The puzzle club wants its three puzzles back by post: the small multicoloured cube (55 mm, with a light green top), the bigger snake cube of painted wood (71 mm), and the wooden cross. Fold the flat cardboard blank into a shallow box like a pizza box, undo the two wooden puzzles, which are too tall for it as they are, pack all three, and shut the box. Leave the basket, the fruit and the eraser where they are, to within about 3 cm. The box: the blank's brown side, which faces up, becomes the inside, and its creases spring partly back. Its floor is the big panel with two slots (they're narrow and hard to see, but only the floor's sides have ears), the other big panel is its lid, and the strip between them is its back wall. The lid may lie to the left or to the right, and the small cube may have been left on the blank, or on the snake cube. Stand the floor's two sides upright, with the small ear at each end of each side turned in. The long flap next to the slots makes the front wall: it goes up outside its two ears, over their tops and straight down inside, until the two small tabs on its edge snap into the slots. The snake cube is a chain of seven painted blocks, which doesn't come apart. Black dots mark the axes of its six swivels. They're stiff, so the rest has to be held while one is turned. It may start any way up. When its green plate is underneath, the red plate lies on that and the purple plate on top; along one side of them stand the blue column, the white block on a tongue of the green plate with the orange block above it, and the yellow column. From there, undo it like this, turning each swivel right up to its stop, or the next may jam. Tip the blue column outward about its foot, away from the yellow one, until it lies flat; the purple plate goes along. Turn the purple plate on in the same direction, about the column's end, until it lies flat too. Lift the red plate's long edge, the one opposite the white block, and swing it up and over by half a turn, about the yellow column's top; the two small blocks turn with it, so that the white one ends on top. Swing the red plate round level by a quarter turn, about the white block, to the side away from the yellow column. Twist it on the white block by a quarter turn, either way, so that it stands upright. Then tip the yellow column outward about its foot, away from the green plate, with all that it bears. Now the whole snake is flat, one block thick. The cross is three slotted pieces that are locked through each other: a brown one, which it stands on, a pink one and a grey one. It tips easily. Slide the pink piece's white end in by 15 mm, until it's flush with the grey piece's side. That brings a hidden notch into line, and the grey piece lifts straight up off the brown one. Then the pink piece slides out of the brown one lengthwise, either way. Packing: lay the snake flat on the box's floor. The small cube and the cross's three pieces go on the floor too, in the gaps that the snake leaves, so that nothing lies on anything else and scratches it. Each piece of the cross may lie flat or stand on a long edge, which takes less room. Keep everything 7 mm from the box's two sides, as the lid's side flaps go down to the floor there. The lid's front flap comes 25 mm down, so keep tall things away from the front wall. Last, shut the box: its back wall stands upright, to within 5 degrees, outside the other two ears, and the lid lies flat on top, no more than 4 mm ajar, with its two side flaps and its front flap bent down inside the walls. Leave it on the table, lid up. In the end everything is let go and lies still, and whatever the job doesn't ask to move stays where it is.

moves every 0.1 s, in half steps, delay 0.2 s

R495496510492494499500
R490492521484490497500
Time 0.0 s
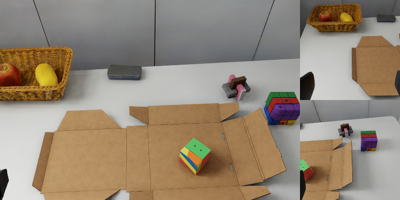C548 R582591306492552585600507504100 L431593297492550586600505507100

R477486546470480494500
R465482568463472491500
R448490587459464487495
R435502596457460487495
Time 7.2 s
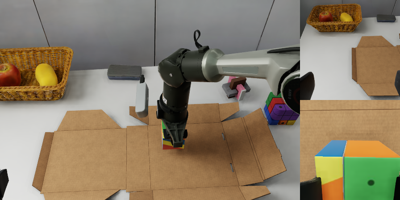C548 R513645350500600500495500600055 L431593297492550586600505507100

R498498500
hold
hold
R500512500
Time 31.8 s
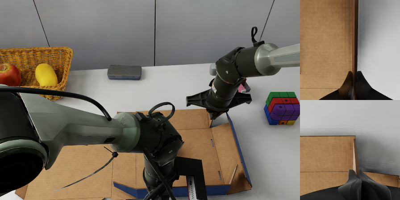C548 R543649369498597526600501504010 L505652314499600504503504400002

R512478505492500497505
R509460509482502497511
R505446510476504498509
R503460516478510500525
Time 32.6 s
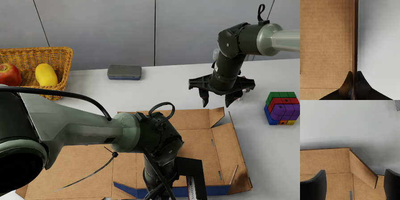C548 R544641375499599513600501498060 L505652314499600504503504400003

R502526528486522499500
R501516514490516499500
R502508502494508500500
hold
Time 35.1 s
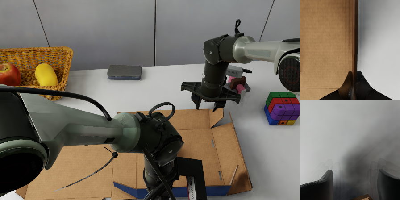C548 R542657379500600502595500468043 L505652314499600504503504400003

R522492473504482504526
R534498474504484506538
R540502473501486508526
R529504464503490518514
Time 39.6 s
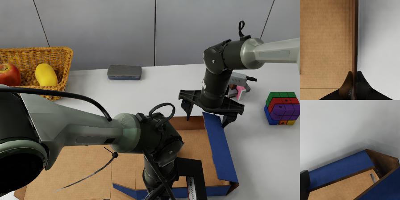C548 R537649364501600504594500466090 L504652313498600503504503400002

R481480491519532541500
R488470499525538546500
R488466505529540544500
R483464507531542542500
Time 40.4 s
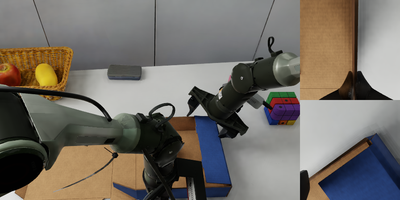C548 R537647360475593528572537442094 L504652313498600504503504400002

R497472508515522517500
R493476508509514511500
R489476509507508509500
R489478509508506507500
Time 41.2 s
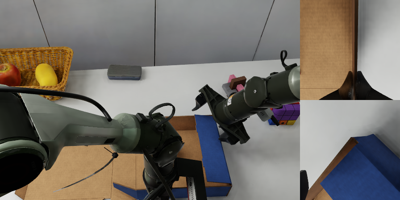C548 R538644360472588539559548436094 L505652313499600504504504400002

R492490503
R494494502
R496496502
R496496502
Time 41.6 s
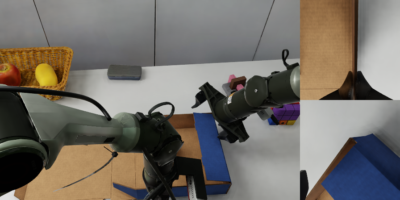C548 R538643361471587540559549436094 L504652314499600504505504400002

R496496502
R496496502
R496498502
R498498502
hold
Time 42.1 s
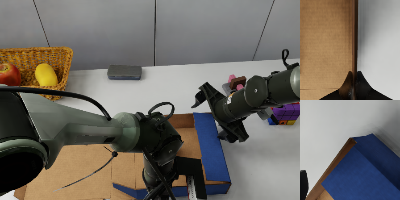C548 R538643361471587541559549436094 L504652314499600504505504400002

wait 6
R500498496502502502500
R501500490
R504502478502506502500
R506504468502508502500
R507506458500510504495
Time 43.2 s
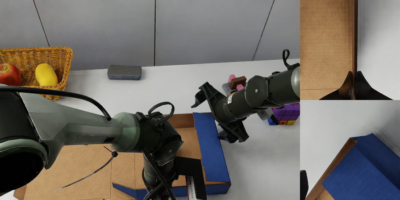C548 R538642360471586541558550436095 L504652314498600503505504400003

R507508452498510504495
R499518460486498497489 L506498502
R492530467473488488491 L508498505502492496498
R494534474463482479488 L510500507502492496498
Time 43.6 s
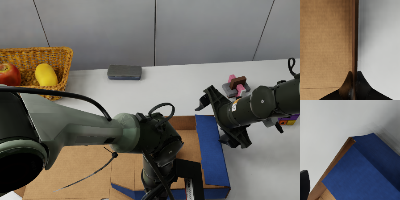C548 R539642357471584545554553435088 L503652312497600502501502400003

R502540476460480473491 L511500509502492494498
R506540478464474469487 L513500509504494494498
R507540482470468468491 L513500511504494494498
R509540487474462468487 L513500509504496494498
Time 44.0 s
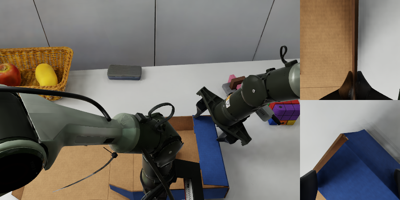C548 R538644356476593529565538434073 L502652312495600502502502400003

R511538491476458470491 L513500509504496494498
R513540493484452473488 L514500507502496494498
R514542495488448475491 L512500507502498494498
R516544495492444477487 L510500505
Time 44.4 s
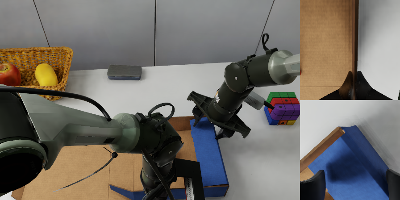C548 R537647355487598512583517447055 L503652312496600502504503400003

R516544497491444479491 L508498505
R516544497493444483489 L506498502
R518546495495444486492 L504498502
R519548493497444486489
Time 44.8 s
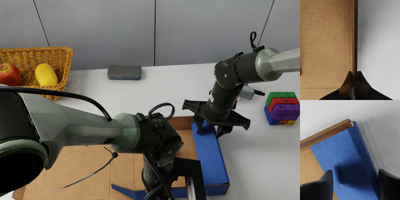C548 R538650355495600506596507473041 L504653313498600503505503400003

R521548493497446488492
R517542493497462490500
R513538493496478494500
R517534493496490496484
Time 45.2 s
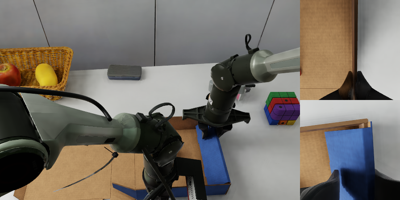C548 R540652355498600505600502497031 L504653313498600504504504400003

R520532495496492496484
R521532493496494498477
R519532493496496500483
R515530493496500500490
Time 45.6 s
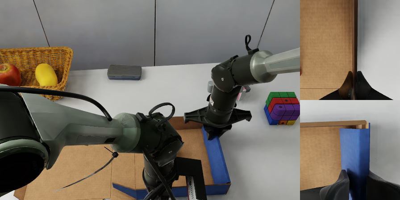C548 R542652355500600505600500505011 L504653314498600504505504400003

R513530493498502500492
R513530493498502500492
R513530493496504500492
R513530493
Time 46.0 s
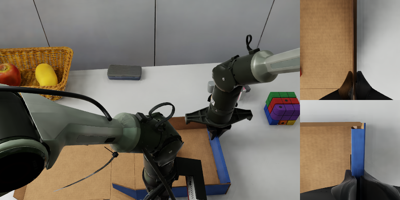C548 R542653355500600505600500506009 L504653314498600504505504400003

R513530493
R510530495
R510530495
R511530493
R511528493
R511530493
R512530495
R510530495
R506514496498502500516 L498498500500500500522
R500500500500500500516 L498500498500500500522
R502502500500500500511 L492486497498494502514
R512502499 L472480494493486510500
R518484501 L470452496493484510500
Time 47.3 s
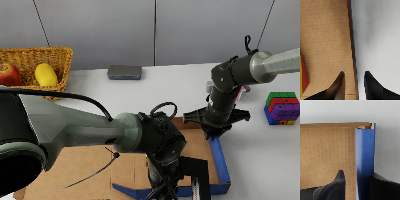C548 R540653355498600505600501505023 L509650314504600507497507400023

R518468501 L468430496493480512500
R520434501 L469440510491458509509
R524410502 L470460522489436509509
R561426520500500496516 L469488538487410507516
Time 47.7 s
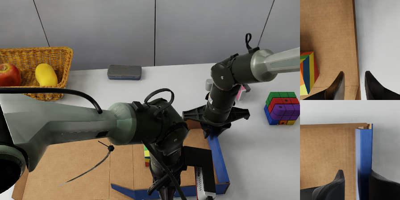C548 R539650356498600506600502505023 L509641315504600508500508400026

R596452539502500498516 L468504550485392507513
R639484552506502498525 L468518558483380507518
R658498557508502499518 L466526558481378507513
R671504550512502497526 L462526555482378505518
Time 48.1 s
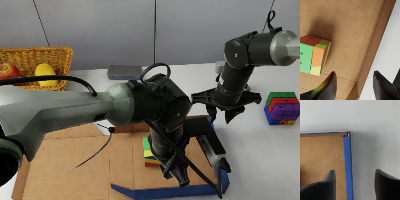C548 R546638360496600508600504503043 L510634323504600508541506409047

R674506540512502495519 L462526554482378505513
R675506524513502493526 L460526553482378505517
R677504514513502491518 L458528553482378505512
R650504502511502491516 L457528541482398505511
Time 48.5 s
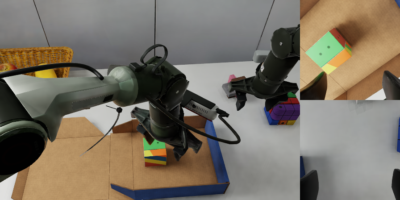C548 R571638369496599516600504499078 L509635335503600507586501449071

R621504494509500491509 L458528529484416505506
R575504491502498494500 L463526509483446507500
R541504489 L468526496485466509500
R525504488 L471524488485480509500
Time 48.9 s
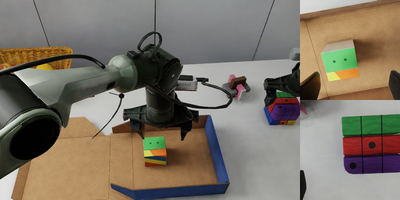C548 R592637372499597524600502496099 L507636345503600506600497497085

R521504487 L471524486487484509500
R523504488 L471524486487484509500
R523504488 L471524486487484509500
R519504487 L475522488487488507500
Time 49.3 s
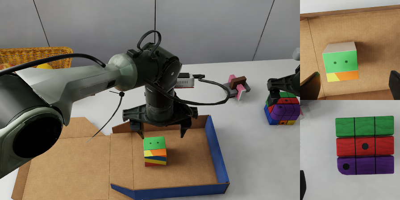C548 R593637372499597524600502497099 L507636345503600505600497500085

R511504489 L481516491492492505500
R505504492 L490510493496496504500
R502502494 L496504498
R502502496
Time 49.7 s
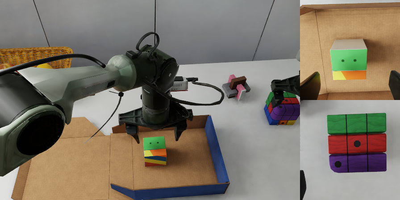C548 R595638371499597523600501497099 L503639343499600500600501506085

hold
hold
hold
hold
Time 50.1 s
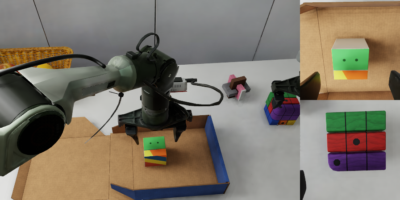C548 R595638370500597523600501497099 L503639343499600500600501506085

L500510498
L500520498
L498540494
L498554494
L500558494
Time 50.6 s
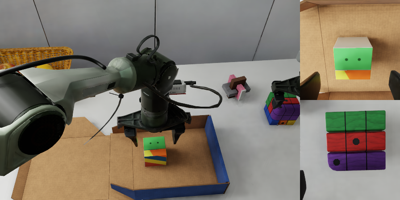C548 R595638370500597523600501498099 L502641342498600499600502506085

L502556496
L504544500
L508536503
L508520505502500498490
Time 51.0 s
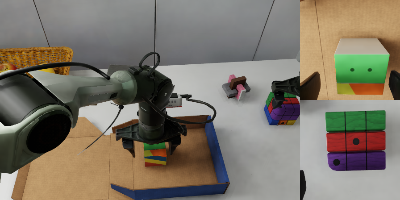C548 R595638370500597523600501498099 L501650340497600498600503507085

L508510505502500498490
L508502505502502498495
L510498505
L510498507
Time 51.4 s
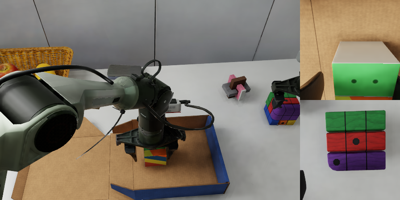C548 R595638370500597523600501498099 L500654340497600498600503507076

L510498505
L508496505504502498475
L508496505504502498475
L506496502502500498489
L502498502
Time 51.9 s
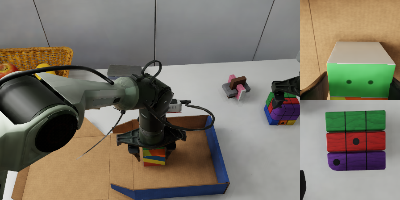C548 R595638370500597523600501498099 L501654340498600498600502507055

hold
hold
L500498502500500500486
hold
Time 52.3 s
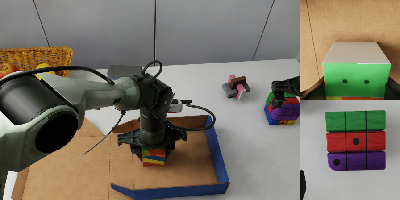C548 R595638370500597523600501498099 L501654340498600499600502506055

hold
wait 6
L500490500
L500480500
L511464493
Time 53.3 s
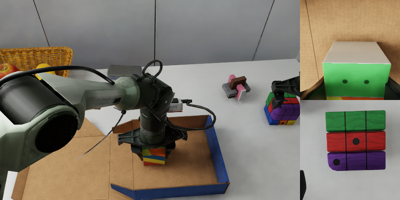C548 R595638370500597523600501498099 L502654341498600499600502506054

L519452485
L552450468
L580458449
L593466432500502498490
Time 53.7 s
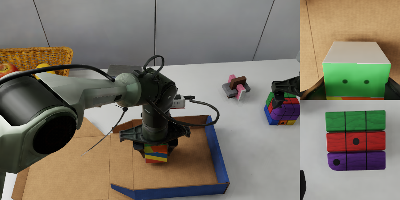C548 R595638370500597523600501498099 L505649340498600499600502507054

L591476424
L571486435
L552492447
L524498470
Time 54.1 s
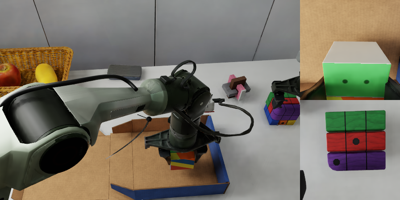C548 R595638370500597523600501498099 L522643329501600500600499505054

L505500484
L496502494
L496502498
L496504498
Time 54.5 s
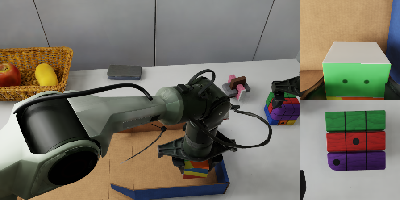C548 R595638370500597523600501498099 L525642326500600500600500506054

L496502498
L496502498
hold
hold
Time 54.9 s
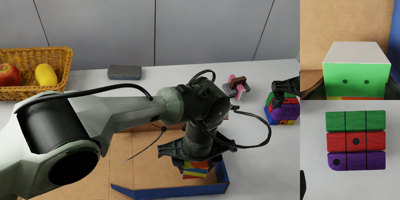C548 R595638370500597523600501498099 L525643326500600499600500506054

hold
L498510496
L496520494498498504490
L493542491494496504490
L491558491492494505490
L494556494494496504490
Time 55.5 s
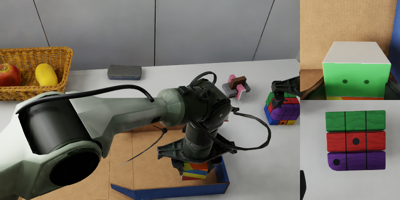C548 R595638370500597523600501498099 L524645325497600498600503506054

L500548498
L502534500
L504526502
L502516502500498496514
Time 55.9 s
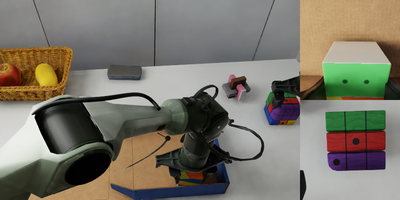C548 R595638370500597523600501498099 L523653324494600496600506507054

L502510500500498496510
L502508500498498496505
L500504500
hold
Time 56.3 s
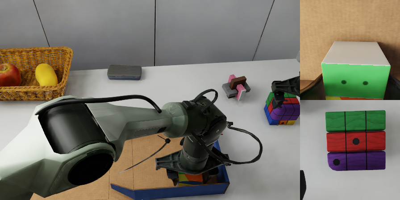C548 R595638370500597523600501498099 L523654324495600497600506507064

L500504500
hold
hold
hold
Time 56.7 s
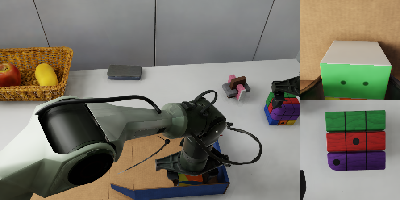C548 R595638370500597523600501498099 L523655323496600496600505507064

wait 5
R500512504
R501524508500498500500
R503552512500496500500
R505574518502494498500
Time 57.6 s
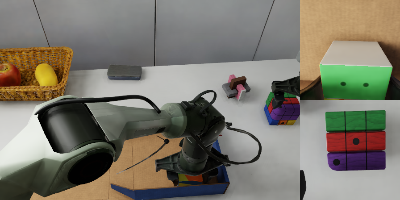C548 R595638370500597523600501498099 L523655323496600496600504507064

R503570518
R501558516
R501532512502498500490
R499516508502500500490
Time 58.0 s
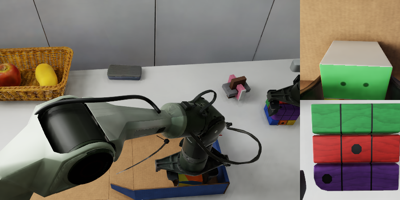C548 R596649372500597522600500500099 L523655323496600496600504507064

R500508506502500500495
R500506506
R500506506
R500506504
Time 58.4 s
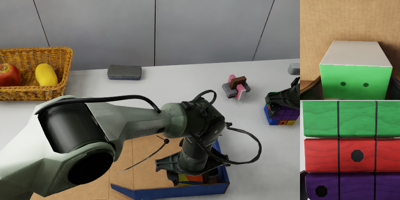C548 R596651373500597523600500500090 L523655323496600496600504507064

R498504502500500502476
R498502502500500502476
R500500502500500500489
R500500502500500500495
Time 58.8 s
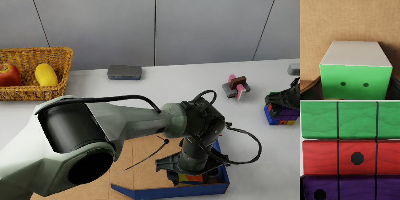C548 R596652373500597523600500500074 L523655323496600496600504507064

R500500502500500500495
R500500502500500500495
R500500502500500500484
hold
hold
